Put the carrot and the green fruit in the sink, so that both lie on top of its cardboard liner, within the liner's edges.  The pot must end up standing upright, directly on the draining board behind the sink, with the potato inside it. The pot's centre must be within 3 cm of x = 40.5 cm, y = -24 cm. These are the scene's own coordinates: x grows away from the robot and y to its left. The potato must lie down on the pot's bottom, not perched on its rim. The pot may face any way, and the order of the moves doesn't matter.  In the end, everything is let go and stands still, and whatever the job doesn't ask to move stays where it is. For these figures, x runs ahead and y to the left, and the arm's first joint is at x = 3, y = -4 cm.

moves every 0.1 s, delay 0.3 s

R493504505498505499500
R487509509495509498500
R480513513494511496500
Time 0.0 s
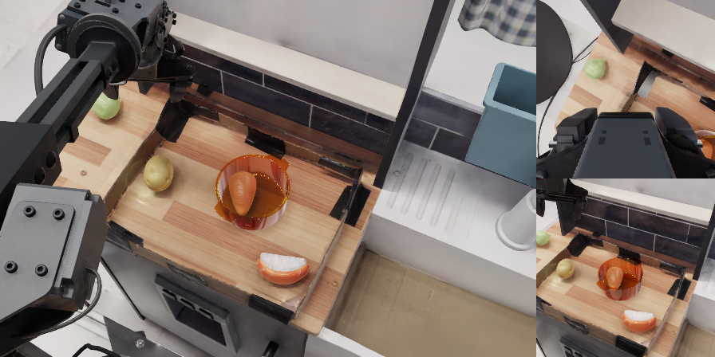C561 R463616346485594530401486494056

R475516517494513494500
R473517518494512494500
R472517518494511495500
R482512510496505496500
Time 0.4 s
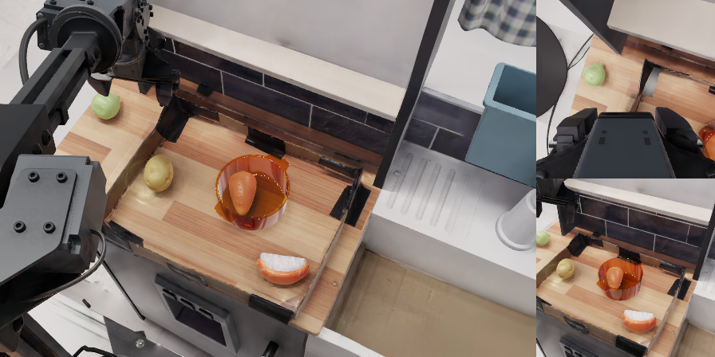C561 R459618349490596526401487511056

R486511508497505496500
R488511509497510495500
R486513509496508495500
R490509505497503497500
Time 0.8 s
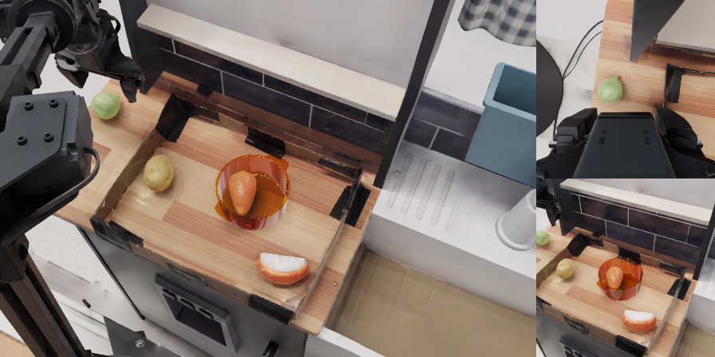C561 R449624356500598521405493530056

R495508504499501497500
R496508504499502497500
R495509505
R496509504499500498500
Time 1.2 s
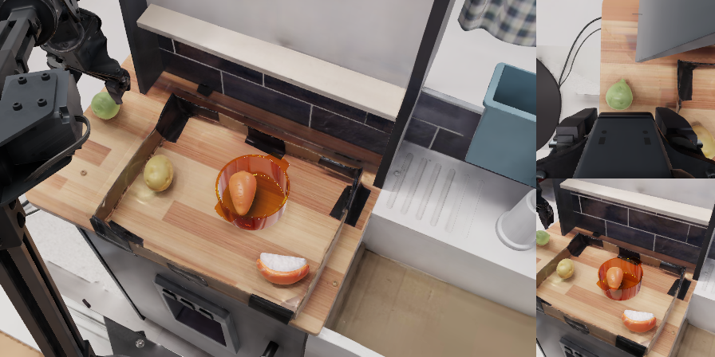C561 R445627359505598518408497539056

R497508504
R496507504500501498500
R496507504
R496506503500500498500
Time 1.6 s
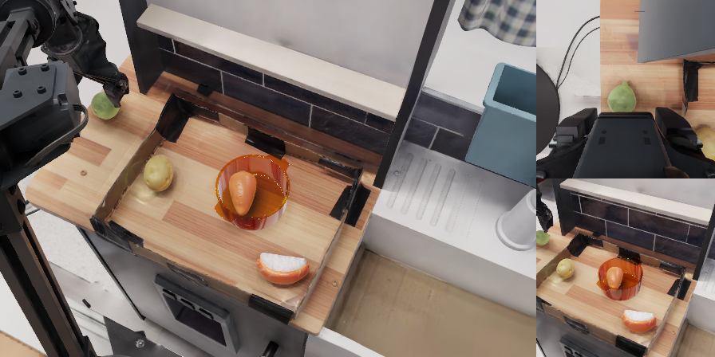C561 R444631360507599516409499542056

R498503502
R499501502
R499501502
R499500502
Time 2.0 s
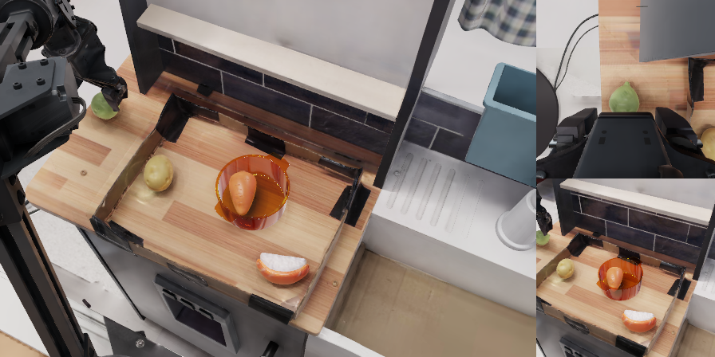C561 R443633360508599514410501544056

R499501502
R498500502
R499500501
hold
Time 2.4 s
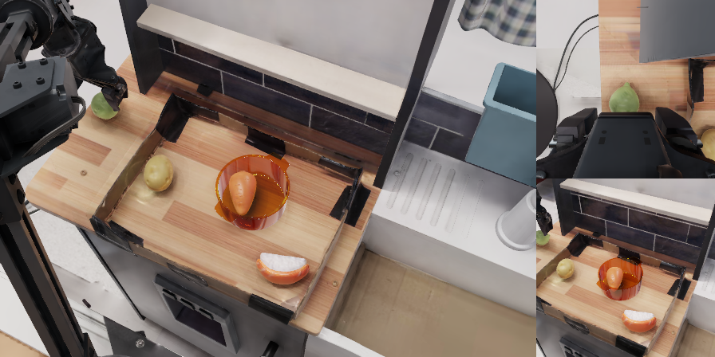C561 R443633361508599515410501544056

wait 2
R504509499499501500500
R507516498498501499500
R506514498
R503512500
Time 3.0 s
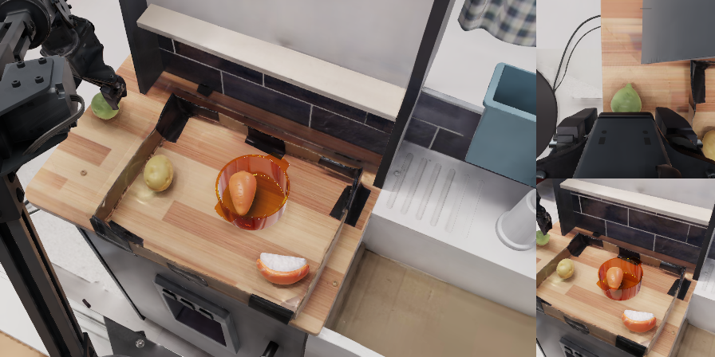C561 R443633361509598515410501543056

R503512500
R503512500
R503511500
R503510499
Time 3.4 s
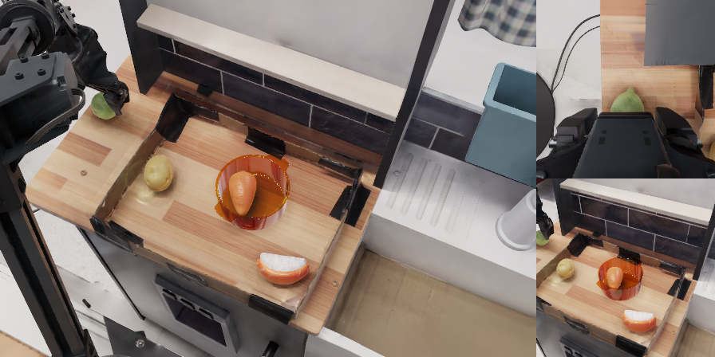C561 R443637362509598515410502543056

R504509499
R504509500
R504509500
R504506499
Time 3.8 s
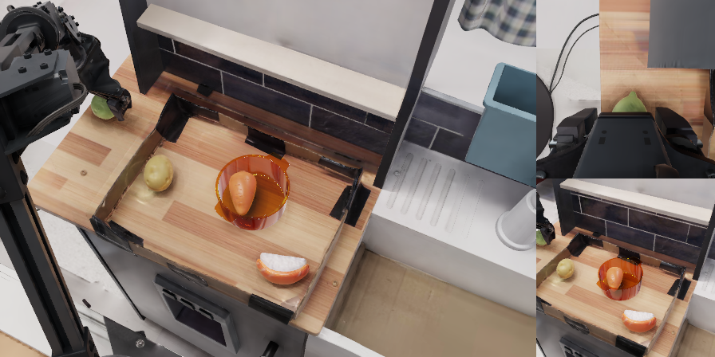C561 R442641363509598515410502543056

R504502499500501500460
R504501499500501500460
R503502499500501500460
R503502498499501500468
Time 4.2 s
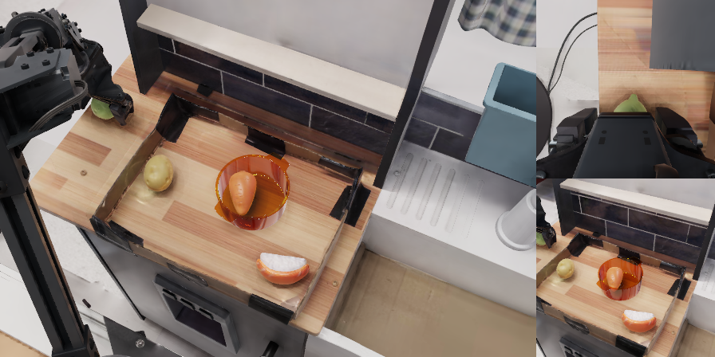C561 R443644363509598515410502543049

R504501498499501500469
R503501499500501500469
R502501498
R502500499
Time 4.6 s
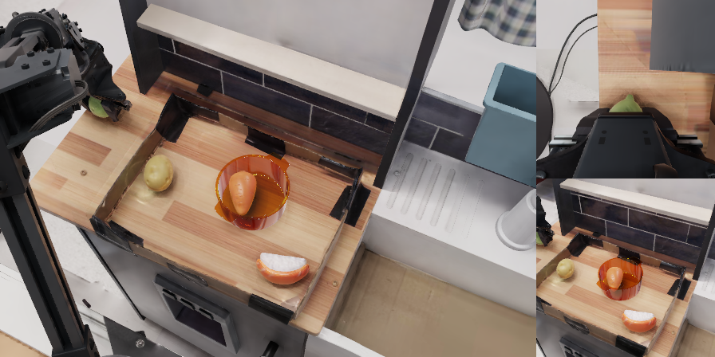C561 R443644363509598515410502543031

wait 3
R497492498499499501490
R494484496
R492471498501499501490
R490459501503499502490
R496455497503498502490
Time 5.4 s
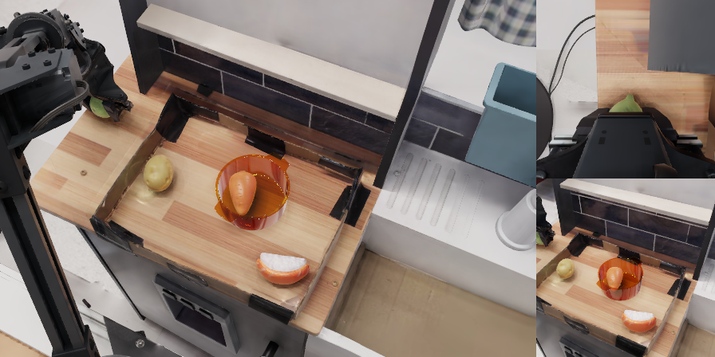C561 R443643362510598514410503543031

R503457490502498502490
R513471486502499503490
R521485482501499502490
R528494480
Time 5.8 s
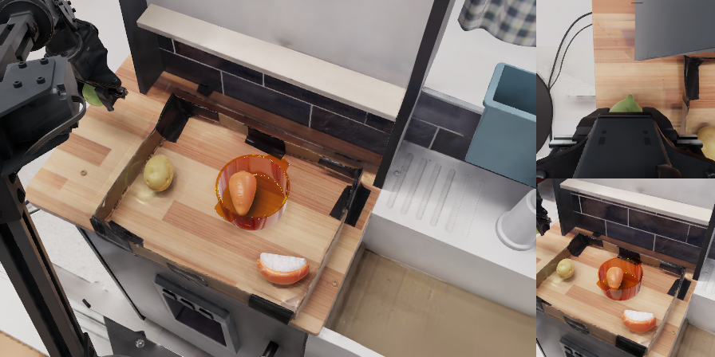C561 R444631359510599513410503544031

R527496481500500502490
R526496482
R526497483501500502490
R527497483
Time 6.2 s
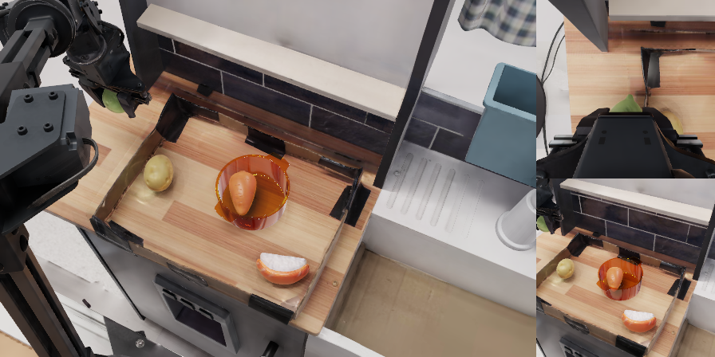C561 R454627351509599511410504543031

R527497483501500501490
R527496482
R527496482501501502490
R528497483
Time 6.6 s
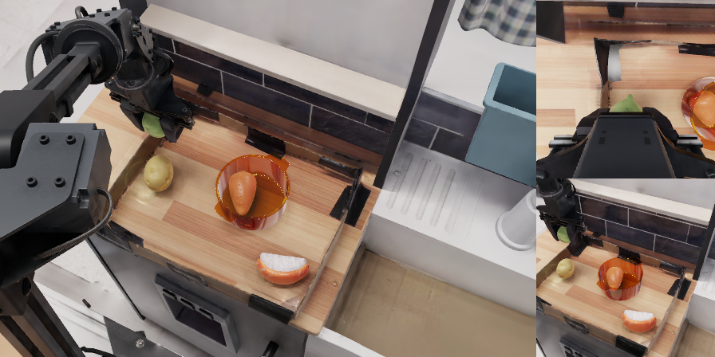C561 R466628343508599509409503542031

R528498483501500501490
R528497483
R528497483501501501490
R528497483
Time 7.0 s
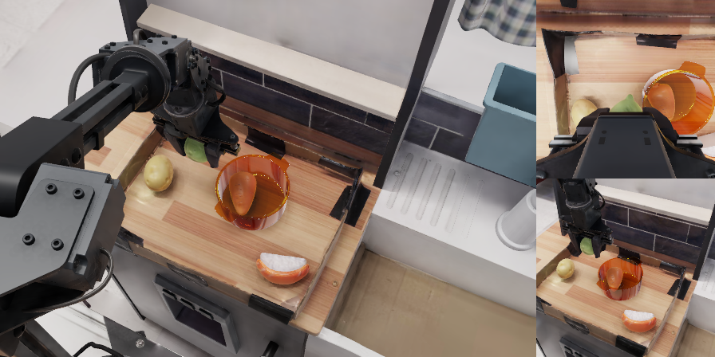C561 R476628336507600507410503542031

R528498482501501501490
R528498482
R529498482500501500490
R529497483
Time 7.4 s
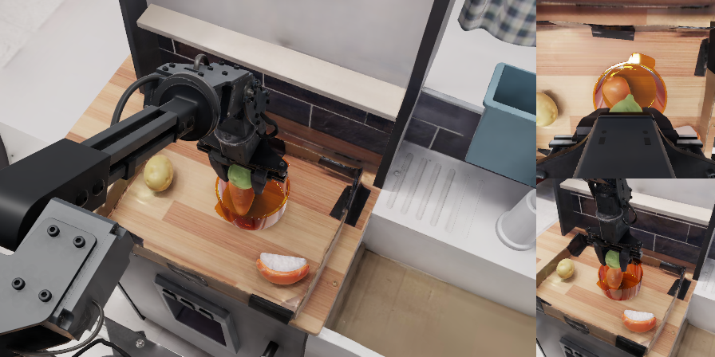C561 R490629326505600506409502542031

R529498483
R530499482500501501490
R530499482
R531499483
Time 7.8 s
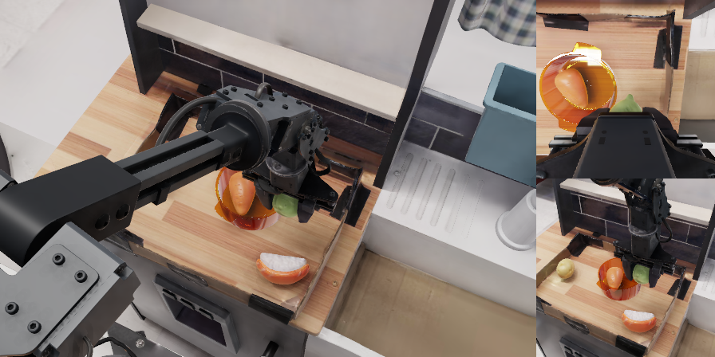C561 R502629318505600504409503542031

R531499483500501500490
R530500483
R530500483500500501490
R531503482
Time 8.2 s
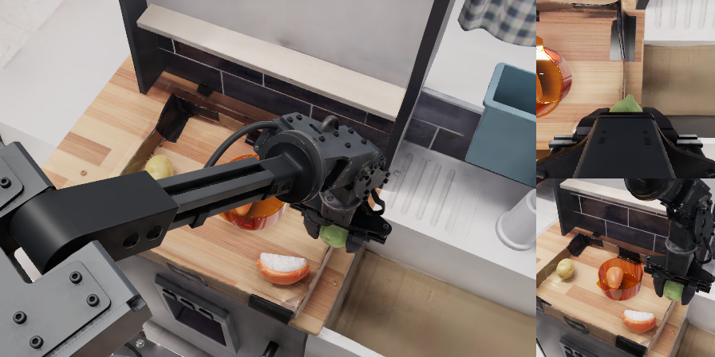C561 R513629309505600504410503542031

R531505483499501500490
R529509484
R529512485499499501490
R527518485
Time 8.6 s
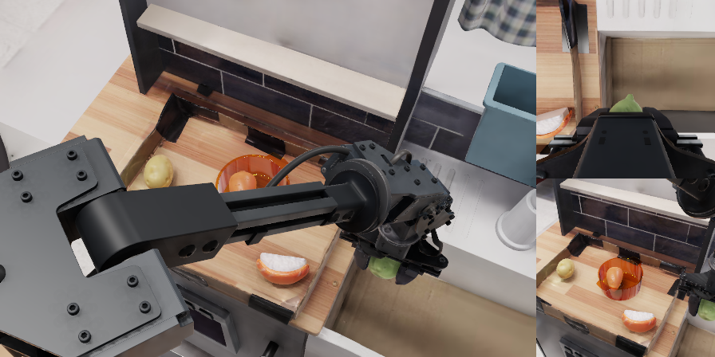C561 R525631301504600502410503543031

R525522486
R520527489
R518530492
R513532496
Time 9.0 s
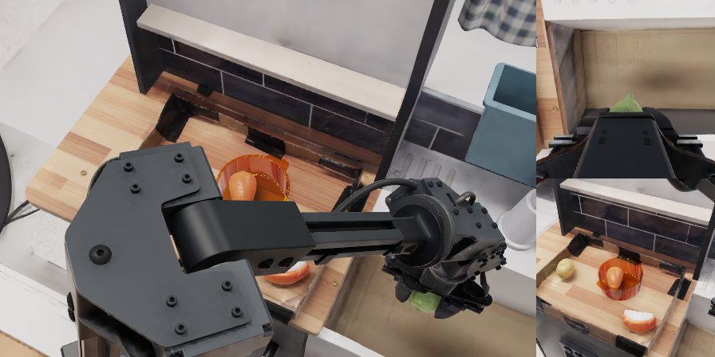C561 R534636295502600500410501544031

R510533498
R506531500
R504527502
R504521503
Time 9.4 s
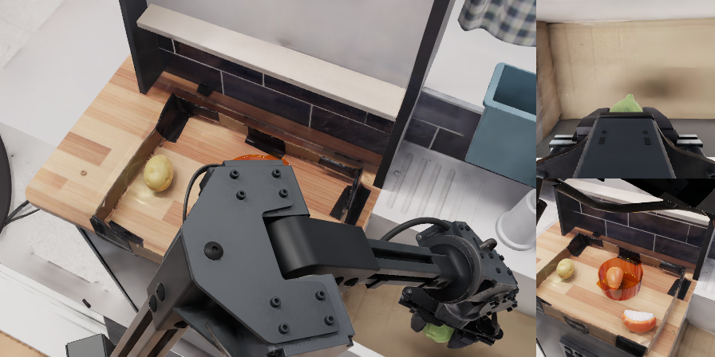C561 R540650290501600500411501545031

R504511503
R505508503
R506509503
R505510504
